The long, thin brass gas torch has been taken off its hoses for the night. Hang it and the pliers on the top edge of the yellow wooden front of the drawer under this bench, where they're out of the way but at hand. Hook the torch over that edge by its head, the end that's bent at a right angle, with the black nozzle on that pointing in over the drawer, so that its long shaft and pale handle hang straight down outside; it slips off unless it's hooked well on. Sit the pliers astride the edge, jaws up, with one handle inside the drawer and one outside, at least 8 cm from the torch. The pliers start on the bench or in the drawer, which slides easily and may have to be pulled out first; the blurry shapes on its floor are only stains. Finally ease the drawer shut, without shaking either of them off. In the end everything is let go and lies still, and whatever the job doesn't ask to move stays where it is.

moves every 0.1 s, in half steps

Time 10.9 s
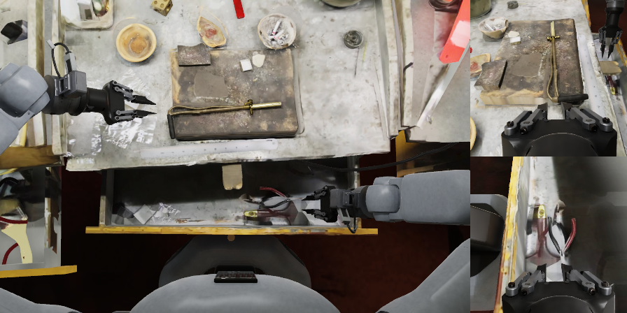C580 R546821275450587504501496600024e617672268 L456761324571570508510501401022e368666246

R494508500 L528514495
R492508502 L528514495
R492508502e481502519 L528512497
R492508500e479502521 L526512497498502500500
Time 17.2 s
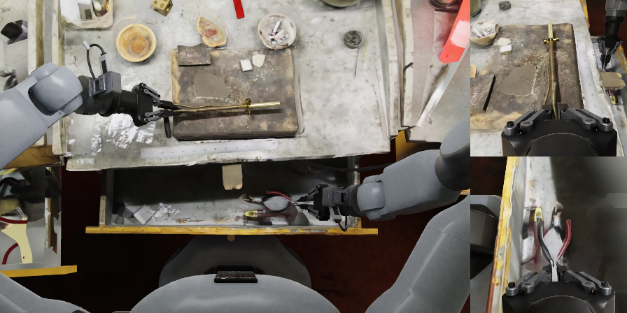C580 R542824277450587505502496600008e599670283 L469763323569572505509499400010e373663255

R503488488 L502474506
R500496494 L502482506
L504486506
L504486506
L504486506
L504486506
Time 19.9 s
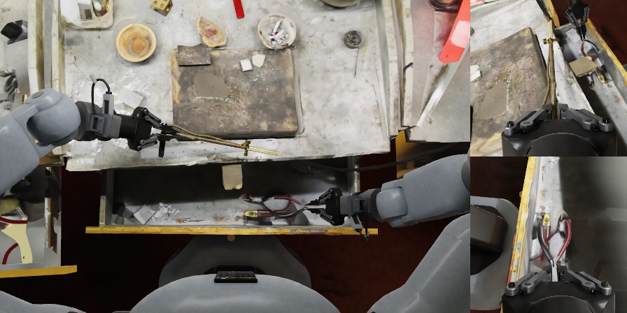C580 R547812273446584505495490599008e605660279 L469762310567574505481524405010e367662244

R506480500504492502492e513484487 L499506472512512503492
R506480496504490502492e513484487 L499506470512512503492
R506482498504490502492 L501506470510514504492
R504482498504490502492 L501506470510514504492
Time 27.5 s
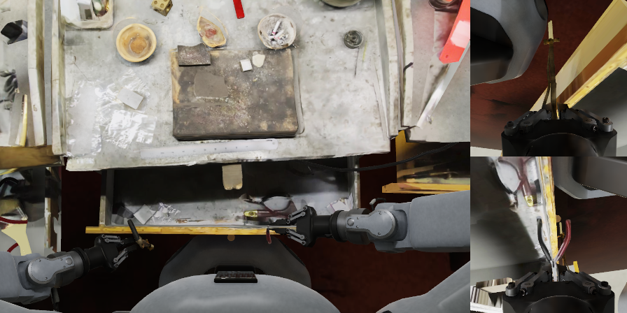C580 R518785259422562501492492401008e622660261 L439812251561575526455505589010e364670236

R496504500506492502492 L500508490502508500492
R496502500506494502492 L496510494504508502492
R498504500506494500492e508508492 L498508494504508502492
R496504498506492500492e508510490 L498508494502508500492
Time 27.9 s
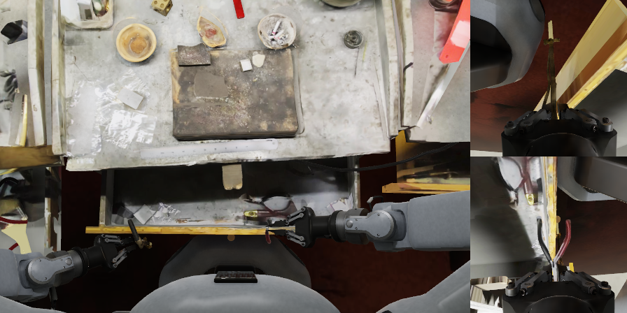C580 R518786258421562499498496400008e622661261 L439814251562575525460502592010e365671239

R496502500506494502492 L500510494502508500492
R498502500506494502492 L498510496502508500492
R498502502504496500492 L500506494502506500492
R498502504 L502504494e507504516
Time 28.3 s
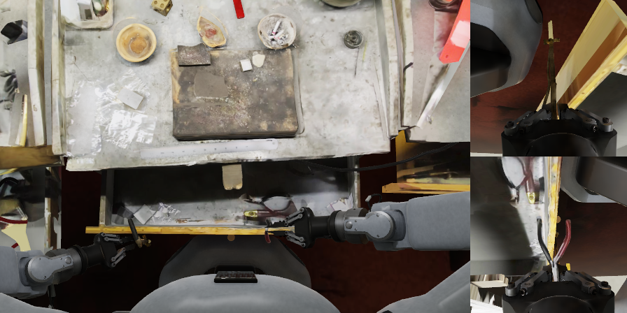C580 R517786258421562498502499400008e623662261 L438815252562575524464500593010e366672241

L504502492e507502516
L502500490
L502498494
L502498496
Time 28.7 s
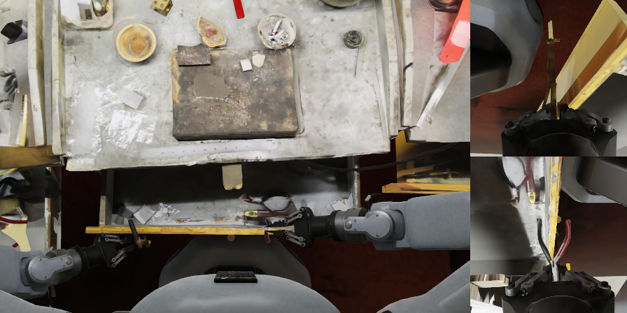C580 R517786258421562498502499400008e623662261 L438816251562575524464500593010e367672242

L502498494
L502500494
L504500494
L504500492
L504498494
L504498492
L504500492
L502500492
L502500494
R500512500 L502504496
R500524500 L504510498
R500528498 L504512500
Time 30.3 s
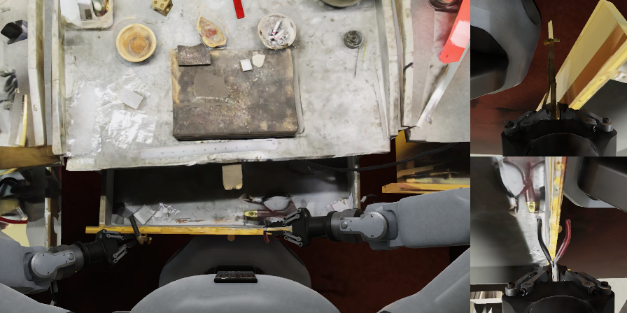C580 R517795258421562498502500400008e620669264 L438819254562575524464500593010e369675246

R500528500 L502508496
R500530500 L504506496e511508520
R500528500 L504506496e511508520
R502524500 L502506496
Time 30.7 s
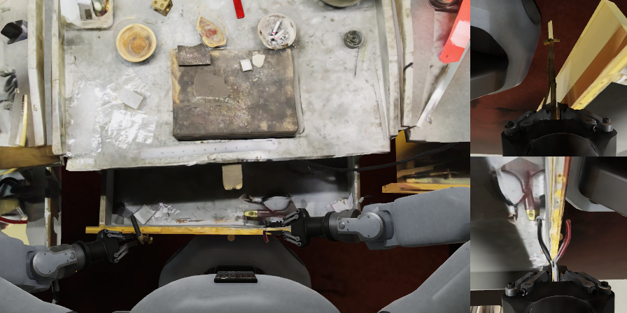C580 R517800258421562498502500400008e619674266 L438820254562574524464500593010e370677249

R500524500 L500506496
R500526500 L502508498
R500518500 L502504496500500500514
R502512502e487506515 L502502496
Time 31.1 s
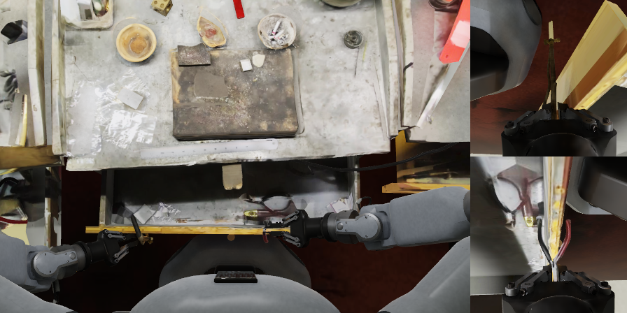C580 R517805258421562498502499400008e617678267 L438821253562574524464500593010e371678249

R500504502500500500514e487500515 L500502494500500500506
R502502500500498500512 L498502494
R506498500500500500522 L492494492
R510496498500500500515 L485486489
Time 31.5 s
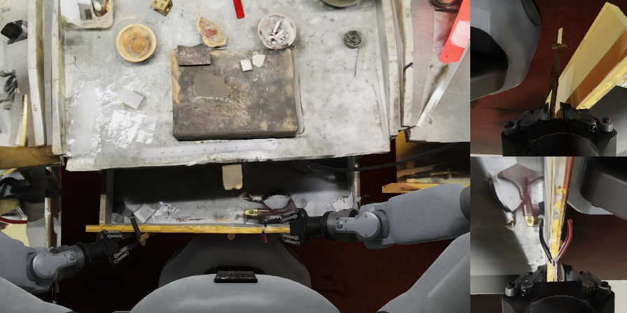C580 R517805259421561498503500400026e615677269 L437820253562574525464500593018e370677248

R516490497500500500511 L481480485
R520484497 L483478483
R522482499 L483480483
R522484499 L483480481
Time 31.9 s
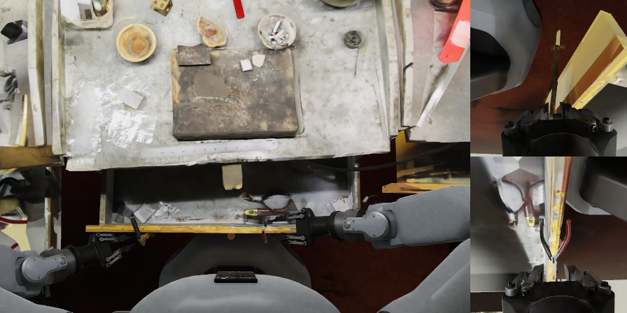C580 R521802259421561498502500400033e618674267 L434816251562575525464500593018e367672243

R514490497 L489488486
R516490497 L494496490498500500500
R522484497 L494500492496498502500
R526482499 L490504490496496504500e491494478
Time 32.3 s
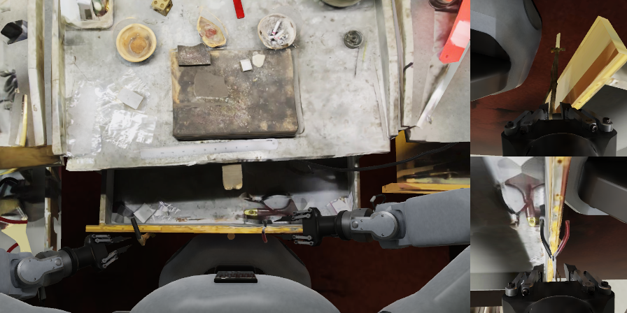C580 R525799259421561498503500400033e621671264 L432815251561576525462500593018e366670241

R524480499e528482463 L491504488496496504500e491496474
R522482499e530484459 L492502490
R520482503 L494502490498498502500
R512486501 L494502494
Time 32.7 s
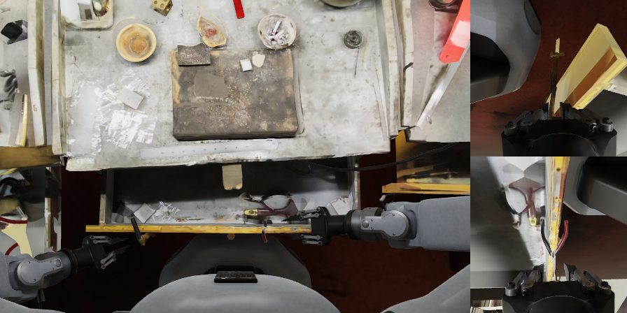C580 R529796259421562498503500400033e625668258 L430816250558577525460500592018e365669237

R506494498 L490504490496494504495
R502498496e511504481 L484508493494492508495
Re513506479 L484508491494494506500
L490504492496496504500
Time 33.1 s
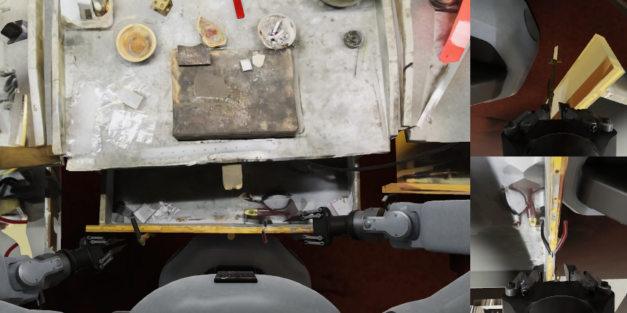C580 R529796259421562498502500400033e627667255 L427817250553580526455500589014e364669236

L490508492496496504500
L492510494496494504500
L492510496496496506500
L496510494496498504500
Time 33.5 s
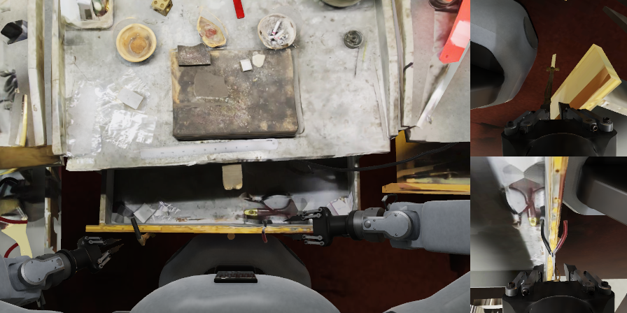C580 R529795259421561498502500400033e627667254 L425819250549583527452500588014e364669236

Re507504488 L498508496498498502500
Re507506486 L496508494498498502500
L494510492496498504500
L494510496496498504500
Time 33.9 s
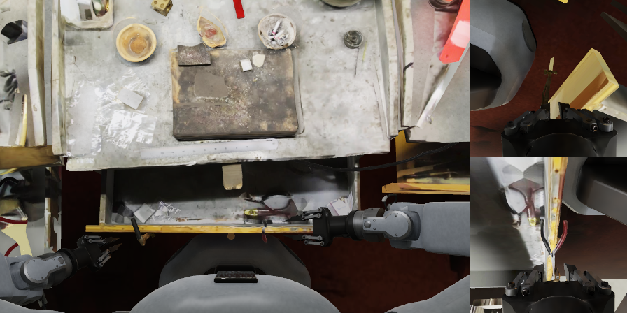C580 R529795258421561498503500400033e628668253 L424820251546584527449500586014e365669237

L498508496498498502500
L498510494498498502500
L496510494496498504500e509506524
L496510496496498504500e509504526
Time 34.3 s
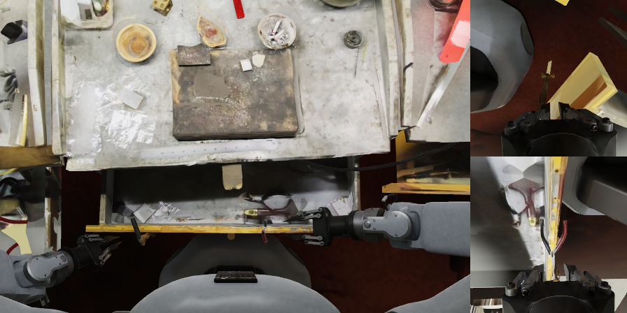C580 R529795258421561498503500400033e628668253 L423822252544586528447500585014e366670239

L498510494498498502500
L496510494498498502500
L498506492
L500502494
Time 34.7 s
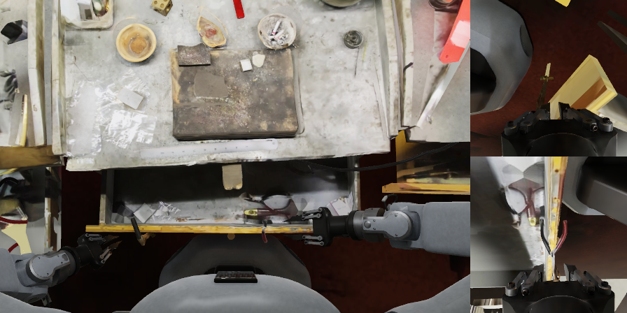C580 R529795258421561498503500400033e628668253 L422823252542586528445500584014e366671241

L500502492
L500502492
L500502494
L500502494
L502502494
L502502494
L500502492
L500502492
L500502492
L500502492
L500502492
L500502500
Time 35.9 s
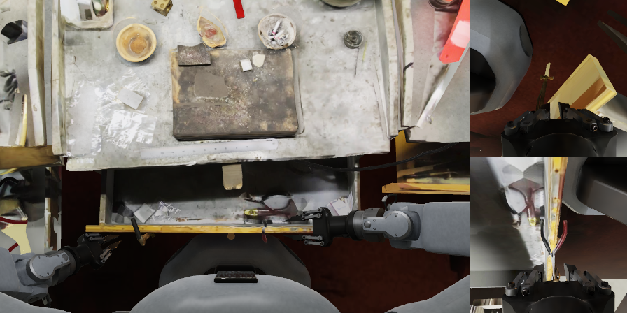C580 R529795258421561498503500400033e628668253 L422823252542586528445500584014e366671241

L500502508
L499502518
L499500524
L499500532502498500500e509498522
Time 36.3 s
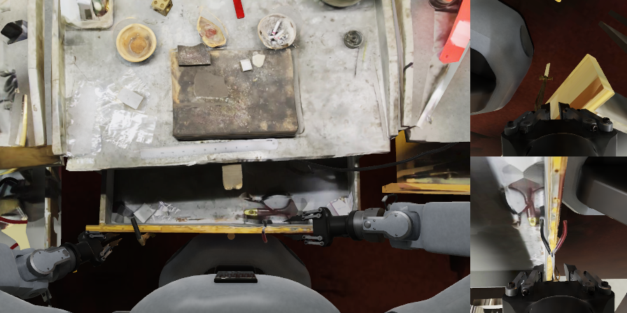C580 R529795258421561498503500400033e628668253 L422823254542587526446501584013e367671242

L500498542506496500500e511500524
L501496560510494502500
L501496568512490501500
L501496574512490499500
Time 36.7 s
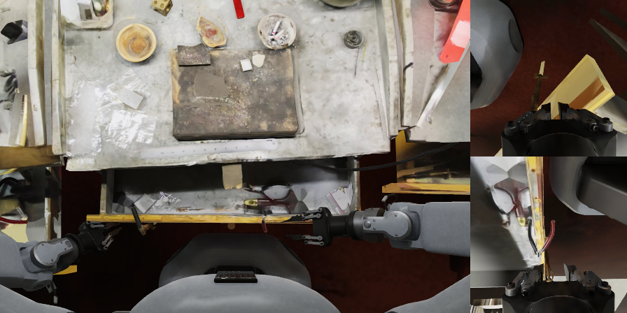C580 R529795258421561498503500400033e628668253 L422823263540586532441497581012e368671246

L501496572512492499500
L501498570512492499500
L501498568512490499500e513508525
L501496568512490499500e515508529
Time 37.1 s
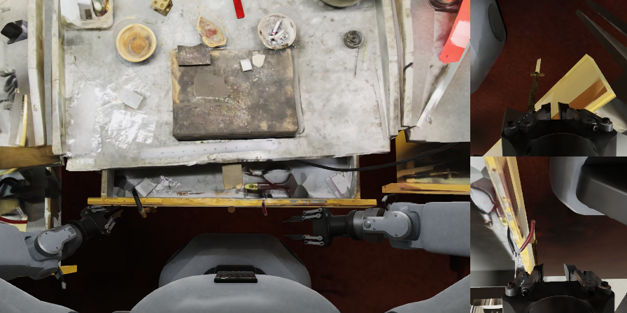C580 R529795258421561498503500400033e628668253 L422823275538583540436492576012e370673250

L501496566510492502500
L499498566510492502500
L499496570512492499500
L499496570512490499500
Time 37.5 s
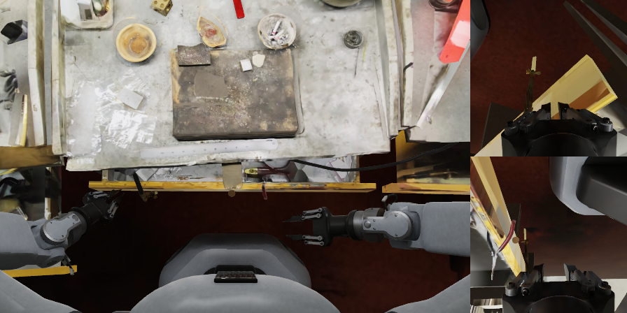C580 R529795258421561498503500400033e628668253 L423823286535581547432488572012e372675253

L499496570512490501500
L501496554508494500500
L500496536e513500521
L499496524e513498519
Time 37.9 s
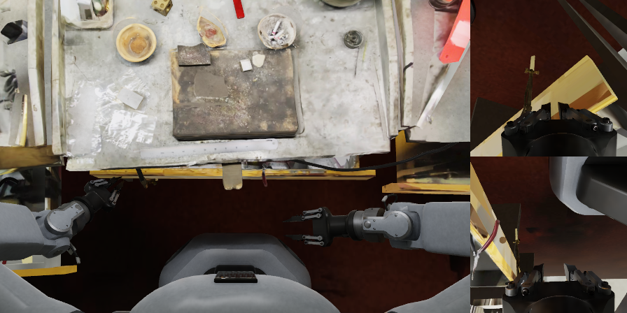C580 R529795258421561498503500400033e628668253 L423823294533579551429486568012e374676256

L499498520
L499496522
L499496522
L499494522
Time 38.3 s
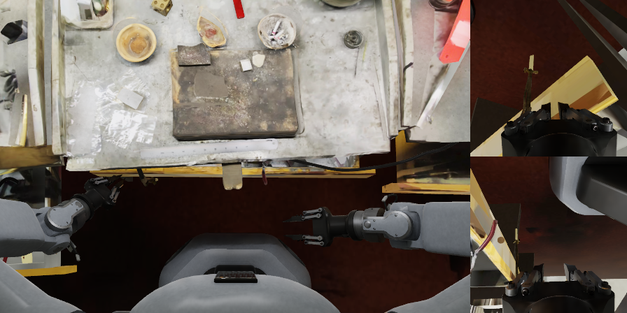C580 R529795258421561498503500400033e628668253 L423824295533580551429486569012e375676257

L499494522
L500494504
L499494488
L499492472502500500520
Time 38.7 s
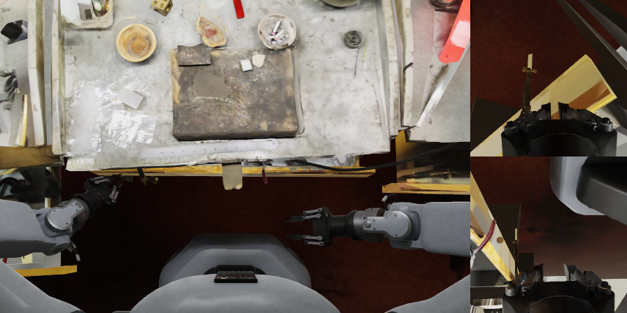C580 R529795258421561498503500400033e628668253 L422823295533579552429484569015e375675257

L498492464500500500520
L500492466500500500514
L503490476500500500505
L501492480
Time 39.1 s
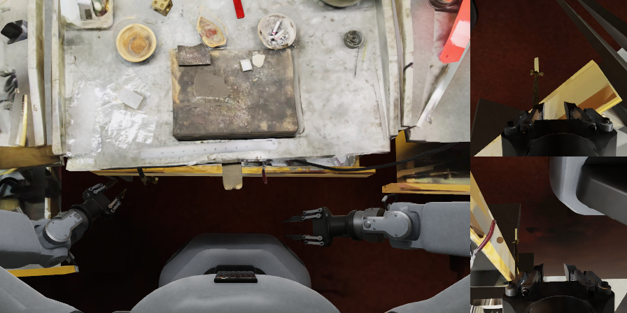C580 R529795258421561498503500400033e628668253 L422821289533579552429484569031e373674255

L499494484
L499496486
L499496488
L499496488
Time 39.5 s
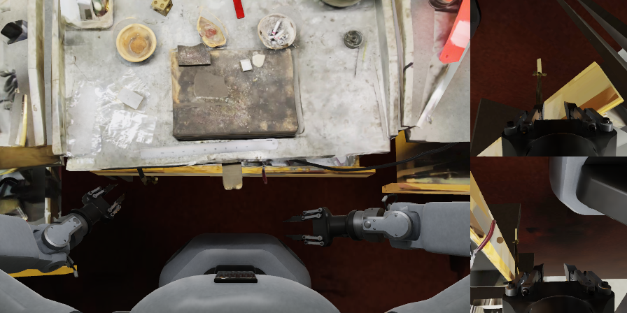C580 R529795258421561498503500400033e628668253 L422820286533579552429484569032e372674253

L499496488
L499496488
L500498492
hold
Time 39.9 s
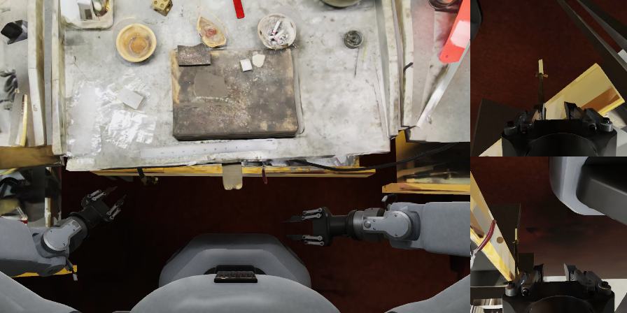C580 R529795258421561498503500400033e628668253 L422820285533579552429484569032e372674252

hold
hold
hold
hold
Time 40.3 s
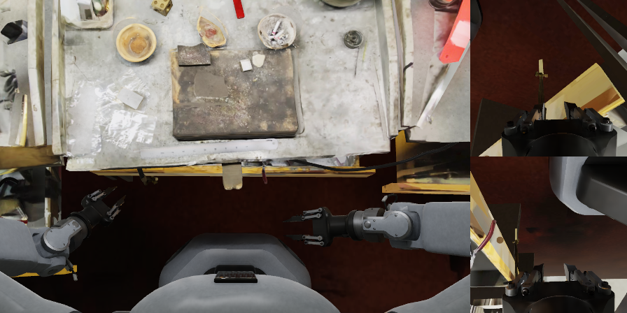C580 R529795258421561498503500400033e628668253 L422820284533579552429484569032e372674252

hold
hold
hold
hold
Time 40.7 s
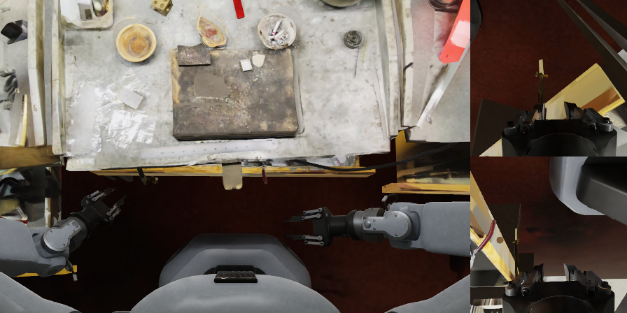C580 R529795258421561498503500400033e628668253 L422820284533579552429484569032e372674252

hold
hold
hold
hold
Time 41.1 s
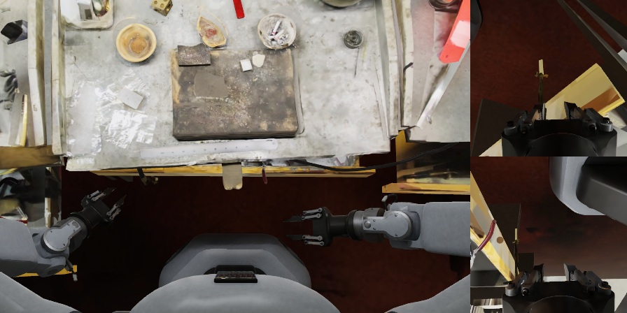C580 R529795258421561498503500400033e628668253 L422820284533579552429484569032e372674252

done
